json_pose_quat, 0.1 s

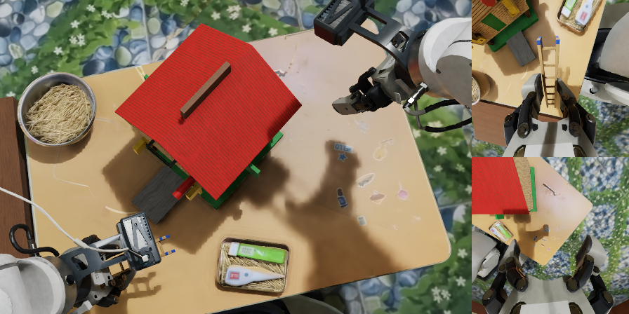R 429 -200 232, 32 27 -91, 65 -76 0, 112. L 250 153 93, 20 -47 -86, -97 -23 -10, 26. Camera 164 8 949, 25 -4 -97, -14 -99 0
{"right": {"position": [0.429, -0.200, 0.232], "rotation": [0.074, -0.916, -0.339, -0.201], "gripper": 0.112}, "left": {"position": [0.250, 0.153, 0.093], "rotation": [0.126, 0.749, -0.607, 0.235], "gripper": 0.026}}

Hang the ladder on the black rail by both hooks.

{"left": {"position": [0.278, 0.146, 0.104], "rotation": [0.167, 0.756, -0.535, 0.338], "gripper": 0.015}}
